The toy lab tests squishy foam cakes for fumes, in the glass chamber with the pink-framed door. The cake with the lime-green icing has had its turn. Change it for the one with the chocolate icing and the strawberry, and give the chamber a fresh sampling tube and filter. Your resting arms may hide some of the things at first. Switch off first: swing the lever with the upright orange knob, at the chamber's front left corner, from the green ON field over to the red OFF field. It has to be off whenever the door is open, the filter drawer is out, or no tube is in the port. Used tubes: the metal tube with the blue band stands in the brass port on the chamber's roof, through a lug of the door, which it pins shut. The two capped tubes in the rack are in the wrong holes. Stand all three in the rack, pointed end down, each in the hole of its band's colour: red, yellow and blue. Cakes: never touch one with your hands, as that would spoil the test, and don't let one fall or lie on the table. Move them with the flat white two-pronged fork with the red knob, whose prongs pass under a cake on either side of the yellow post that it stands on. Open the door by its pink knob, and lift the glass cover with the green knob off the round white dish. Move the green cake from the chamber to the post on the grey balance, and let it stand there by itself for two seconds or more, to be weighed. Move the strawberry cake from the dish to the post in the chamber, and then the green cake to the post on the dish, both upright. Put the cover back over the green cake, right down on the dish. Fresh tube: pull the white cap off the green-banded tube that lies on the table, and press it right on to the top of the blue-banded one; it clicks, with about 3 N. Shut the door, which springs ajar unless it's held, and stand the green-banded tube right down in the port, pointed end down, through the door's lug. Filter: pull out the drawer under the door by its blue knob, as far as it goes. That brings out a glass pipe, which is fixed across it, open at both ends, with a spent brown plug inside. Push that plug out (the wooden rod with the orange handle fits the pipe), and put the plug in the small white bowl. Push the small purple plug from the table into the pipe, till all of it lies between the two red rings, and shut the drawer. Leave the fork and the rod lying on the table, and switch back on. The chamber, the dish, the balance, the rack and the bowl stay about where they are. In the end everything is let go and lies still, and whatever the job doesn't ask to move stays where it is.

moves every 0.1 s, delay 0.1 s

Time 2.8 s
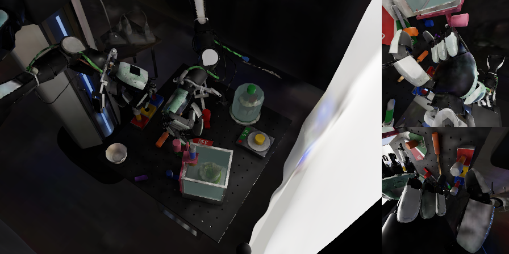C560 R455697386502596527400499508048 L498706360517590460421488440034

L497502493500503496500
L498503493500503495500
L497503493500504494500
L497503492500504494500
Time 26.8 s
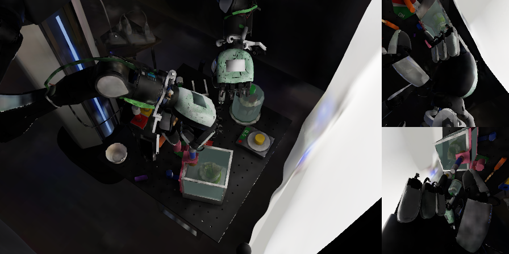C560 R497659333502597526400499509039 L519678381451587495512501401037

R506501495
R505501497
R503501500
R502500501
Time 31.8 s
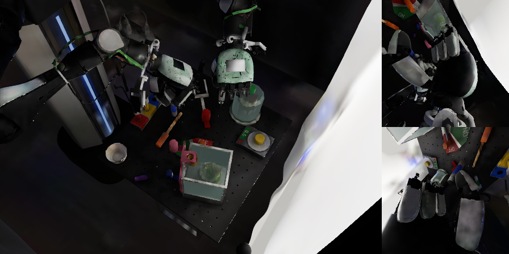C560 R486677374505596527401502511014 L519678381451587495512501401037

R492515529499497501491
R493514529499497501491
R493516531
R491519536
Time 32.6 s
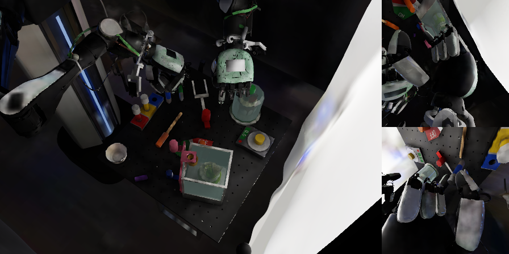C560 R481689393506596526401503511014 L519678381451587495512501401037

R485516526500497501491
R486512520500497501491
R486510514
R485509511
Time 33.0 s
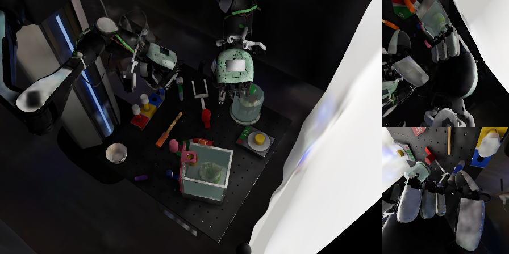C560 R475695401504596526400502510014 L519678381451587495512501401037

R486509510
R489507510
R491505508
R493504507
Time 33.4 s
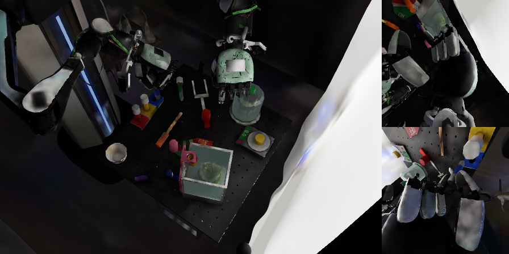C560 R471698403504596526400502510014 L519678381451587495512501401037

R494504507
R494504506
R493504506
R495503506
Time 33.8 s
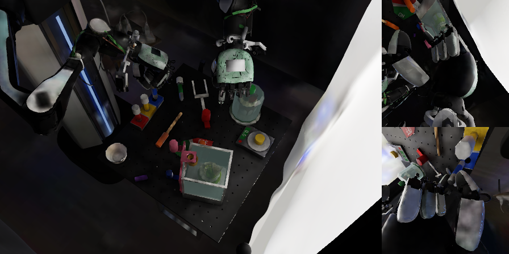C560 R468699405504597526400502509014 L519678381451587495512501401037

R497501504
R499500503
R500499503
R500499502
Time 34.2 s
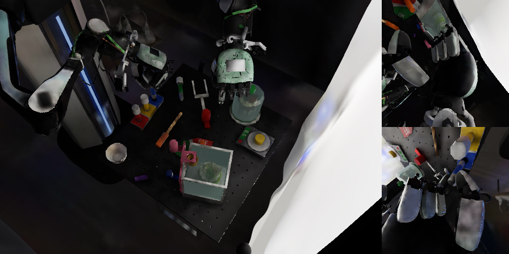C560 R467700406504597526400501509014 L519678381451587495512501401037

R500500502
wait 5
R499505501
R498510502501500500491
R497509501
R498509499
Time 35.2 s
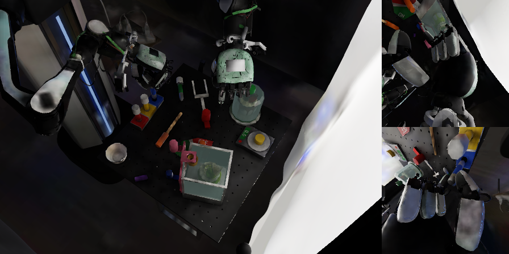C560 R467702406504596527400502509014 L519678381451587495512501401037

R500509499
R501509499
R500507499
R500506500
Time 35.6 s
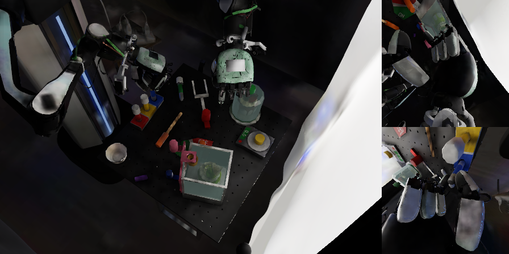C560 R467704406504596527400502509014 L519678381451587495512501401037

R500507500
R499509500
R499509500
R499506500
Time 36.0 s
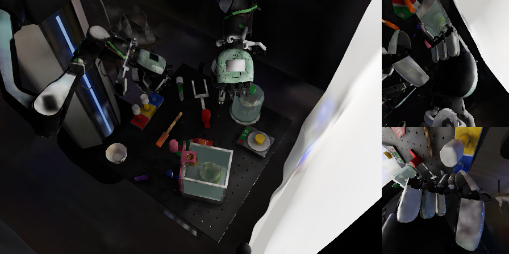C560 R467706406505596527400503509014 L519678381451587495512501401037

R499503500
hold
hold
R500501500500500500530 L494499498497501503500
R500501500500500500530 L489499495495501506500
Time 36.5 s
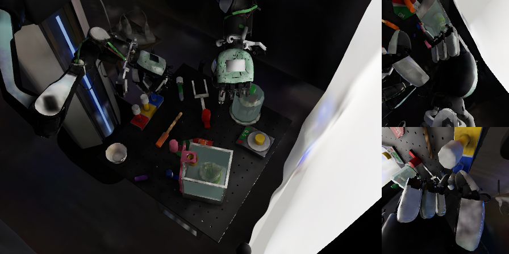C560 R467707406505596527400502509014 L519678381451587494511500401037

R500501500500500500522 L487500494494501508500
R500500500500500500514 L487501495494501508500
R501499500500500500509 L486498493491500512500
R501499500500500500507 L485496491489498515500
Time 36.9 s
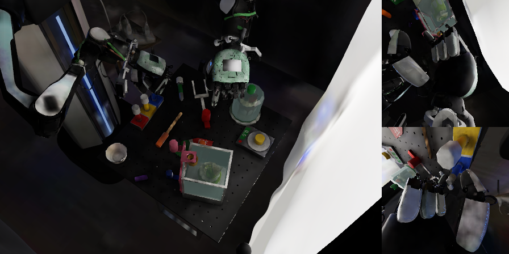C560 R466708406504596527400502509031 L513676378441580488509491401037

R500485499500500500505 L490496493490496515500
R499470499500500500505 L496498496492494513500
R502462499 L498498497494494511500
R494469488 L501499498495494510500
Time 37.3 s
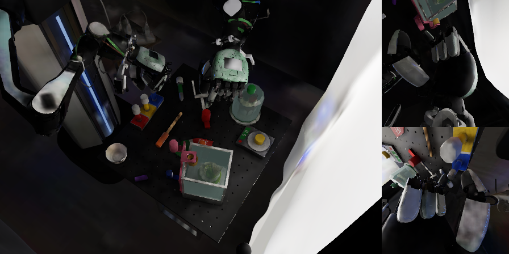C560 R466702407502596527400500508033 L509674375428565475516480403037

R484478477 L503499498495493511500
R479484472 L505499499495492511500
R478487468 L506500497496491508500
R477488467 L505501496497491506500
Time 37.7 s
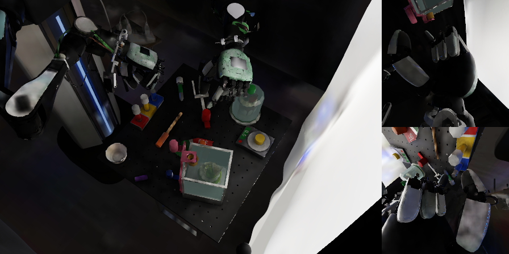C560 R460694401503596527400501507034 L510673373423553463527475407037

R477490467 L504501495497492506500
R477497465 L495502489499494499500
R476503465 L488504482501496491500
R475506465499503500500 L482502480501498489500
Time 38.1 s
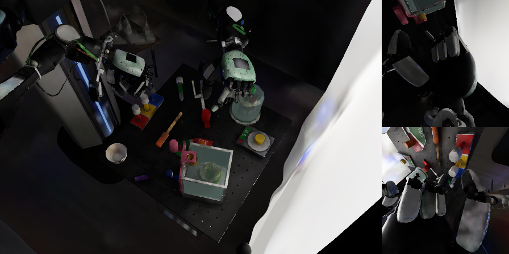C560 R453691391504596528400502506034 L511674370428552454537472411037

R474509464499503501500 L478499478501500491500
R474511464 L478500477503500491500
R474512464498503501500 L481500478504500490500
R482508474497503501500 L478500476506501488500
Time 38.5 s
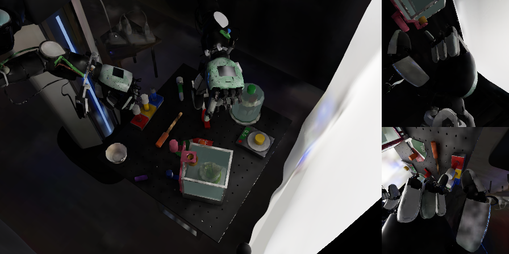C560 R445695381505595529400503507034 L506674362438564454534469411037

R490503485497502502500 L476501474507502485500
R497500496 L472503472510503485500
L470503472511504489500
L475501480507503495500
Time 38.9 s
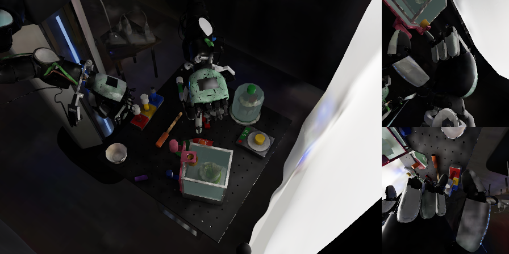C560 R441696375504596527400502509034 L500676354455581463527473408037

L479502483508501501500
L486505486511500503500
L489504487509499504500
L486501489507501505500
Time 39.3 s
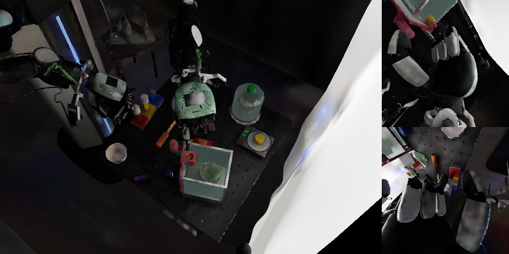C560 R441696376504596527400502509034 L494678349455586474525484405037

L486500492506503504500
L488499493505502504500
L493499495503501503500
L494500497503501502500
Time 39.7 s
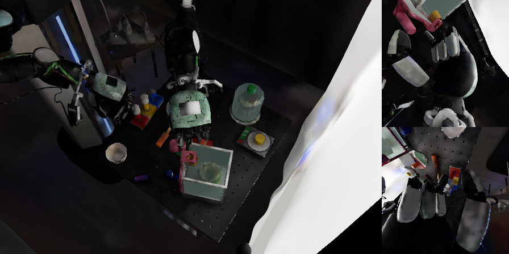C560 R441696375504596527400502509034 L490678346451585482524493403037

L494501497503501503500
L492500496504501503500
L492500496504502503500
L494499497502501502500
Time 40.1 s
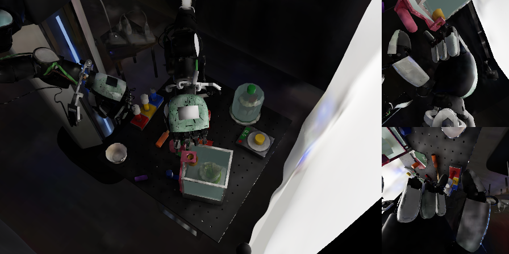C560 R441696375504596527400502509034 L488678345447584486522498403037

L496499498
hold
hold
hold
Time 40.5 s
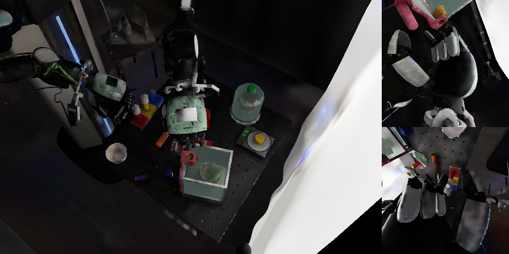C560 R441696375504596527400502509034 L486678345446583488522500402037

L500506500
L500510500
L500513501
L500512501
L501510501
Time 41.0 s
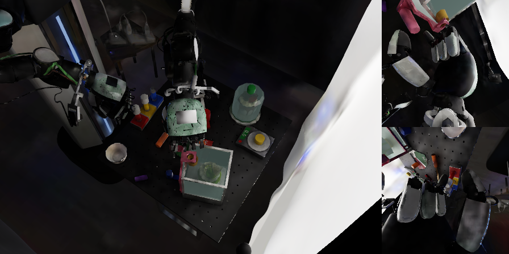C560 R441696375504596527400502509034 L486681344446583488522500402037

L501509500
L501509500
L501510501
L500506501501501500460
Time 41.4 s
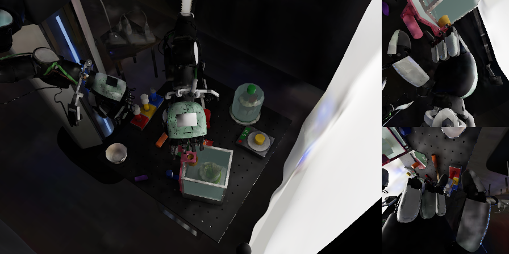C560 R441696375504596527400502509034 L487684344446583488522500402037

L500503501501501500460
L500501499500500501476
L500501501500499501482
L499501501500499501482
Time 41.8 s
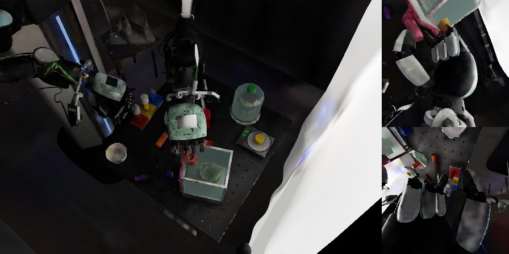C560 R441696375504596527400502509034 L487685344447584488521499402022

L500501501500500500482
hold
hold
hold
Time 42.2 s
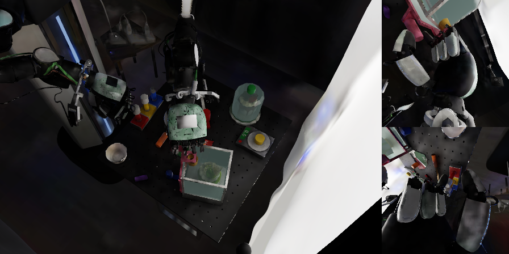C560 R441696375504596527400502509034 L487685344447584488521499402022

hold
L488500496500493500490
L475500492500485500490
L468501487501485497490
L462501481501487497490
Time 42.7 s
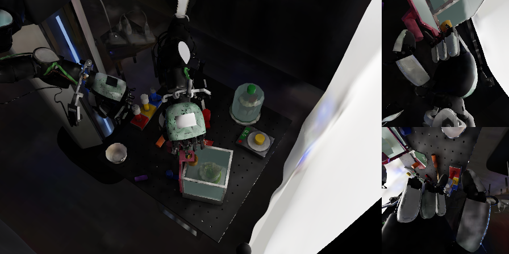C560 R441696375504596527400502509034 L483685343446582479538501408021

L465501476500487497490
L470500473501485497490
L475500470501485497490
L478500467501484497490
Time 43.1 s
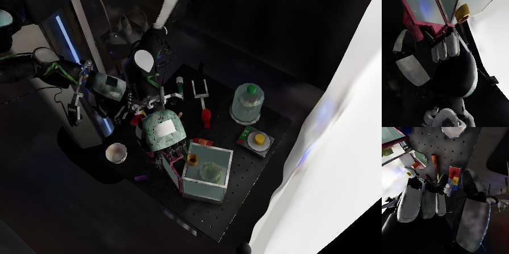C560 R441696375504596527400502509034 L472685335452582468557501418021

L485500478501491497490
L490500479501492497490
L493500478500490499490
L493500477500489499490
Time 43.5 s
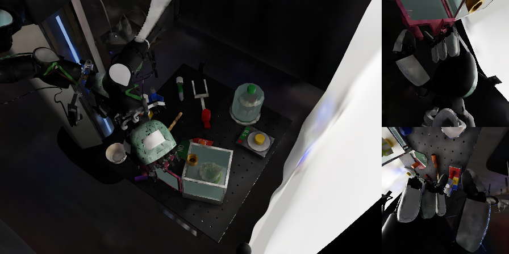C560 R441696375504596527400502509034 L468685326459583461570501428021

L494500486500493499490
L496500488500495499490
L498500488500495499490
L498500488500495499490
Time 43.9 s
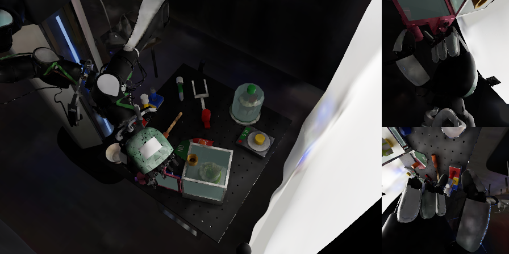C560 R441696375504596527400502509034 L467685321464583457577501436021

L499500489500495499490
L499500490500496499490
L499500491500496499490
L499500491500496499490
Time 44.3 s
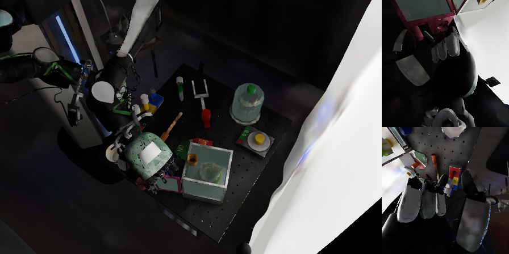C560 R441696375504596527400502509034 L467685317467583455581501442021

L499500492500497499490
L498500495
L498500498
L498500499
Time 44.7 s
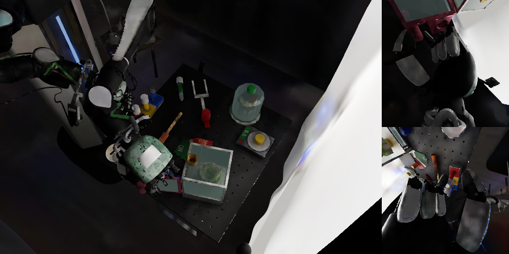C560 R441696375504596527400502509034 L467685315469583453583500445021

L498500499
L498500499
L498500499
hold
hold
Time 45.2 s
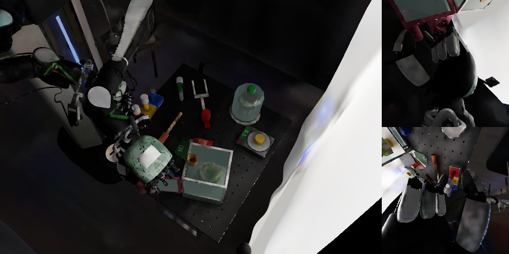C560 R441696375504596527400502509034 L467685315469583453584500445021

hold
L499500499500500500521
L499500499500500500521
L499500500500500500515
L501500501500500500510
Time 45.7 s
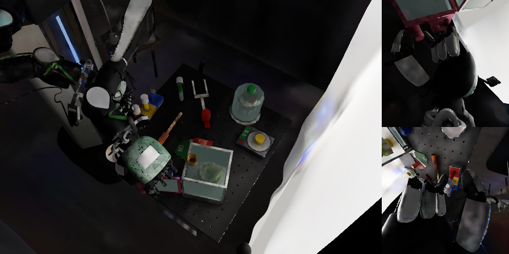C560 R441696375504596527400502509034 L466685315469583453583500445028

L503500501501499500507
L503500501501499500506
L502500500500499500505
L501499500500500500505
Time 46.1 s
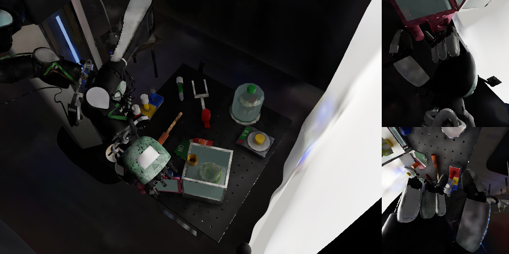C560 R441696375504596527400502509034 L467685315470583454583499445032

hold
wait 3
R505498501498495499517 L502485502500500500516
R510497501497489498517 L504471504500500500516
R512497502497488498514 L506462503499499500513
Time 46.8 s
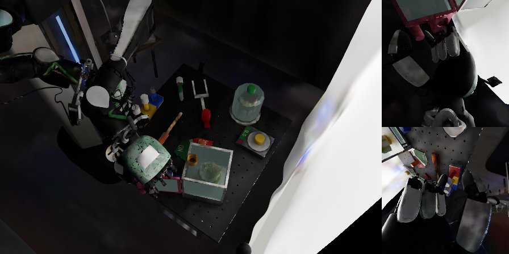C560 R442696377503597526400502503039 L466683316469584455583501444038

R512497499496489498509 L516472512500498499509
R513496500496489498507 L524486522501497498506
R513496501496488498505 L530496529503497499505
R508497501499493499505 L524499520503497500505
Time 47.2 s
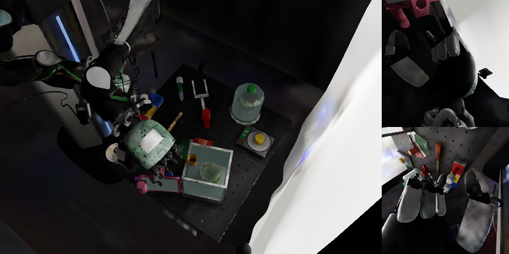C560 R446694377502598520401505486046 L471674320471585455584499445044

R508498501498493498500 L524496520502497499505
R510497501497491497500 L525494523502498499500
R512497500496488497500 L528494527502498499500
R508499500498493499500 L523496519501497499500
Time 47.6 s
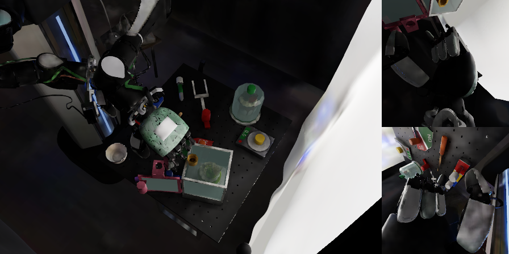C560 R450693378502599517404507473047 L479673328473587458585500447044

R508498500498493498500 L524496520501497499500
R510497501497490498500 L525495524502497499500
R512497501496488497500 L527493528502497499500
R508498501499494498500 L522495520501497499500
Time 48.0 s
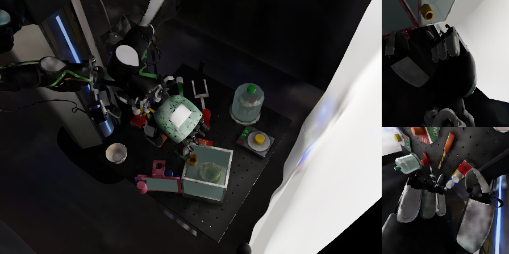C560 R453692378503599512408508461047 L487671336476588459586500449044

R508498501498493498500 L523497520502497499500
R510498502497490497500 L524498524502498499500
R513497502497488497500 L527497528502497499500
R509499501498493498500 L522497520502497499500
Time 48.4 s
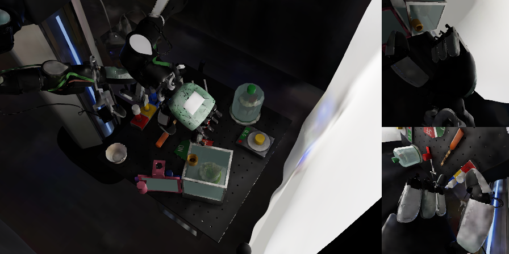C560 R456691379505599509414509449047 L495670344478590461587500451044

R509499501498493498500 L522499520502497499500
R511499502497490497500 L523501523502498499500
R514499502496488496500 L528502528502497499500
R509500501498492498500 L522501520
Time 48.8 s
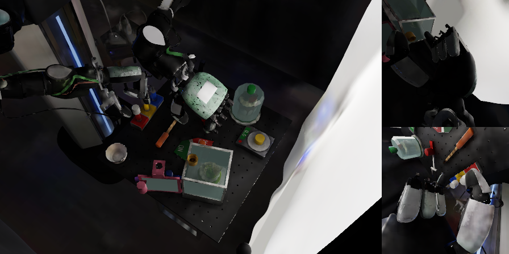C560 R460691379508600506421510439047 L503670352481591464589500453044

R510501503499492498500 L522502521501497500500
R513502503498490497500 L523503524502498499500
R515502504498488496500 L527505528502498499500
R509502503500493498500 L521504520
